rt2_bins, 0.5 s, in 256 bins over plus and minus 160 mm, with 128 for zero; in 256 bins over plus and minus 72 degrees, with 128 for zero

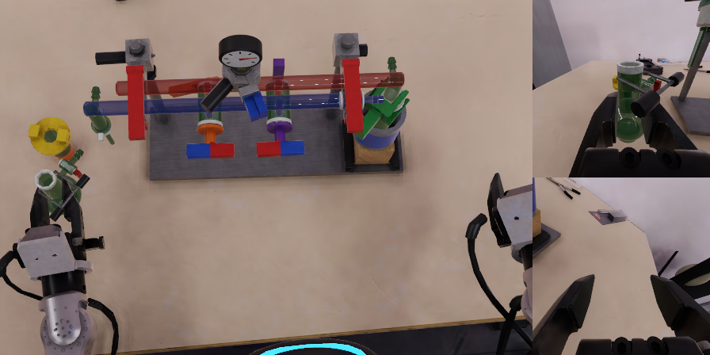R 305 -297 112, 95 -10 -30, 7 -85 52, 69. L 328 270 90, 99 12 0, 12 -99 -2, 24. Camera 82 29 927, 28 -2 -96, -6 -100 0

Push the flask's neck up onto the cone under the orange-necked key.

0 130 137 116 72 132 128 39 124 43 123 129 128 77 255
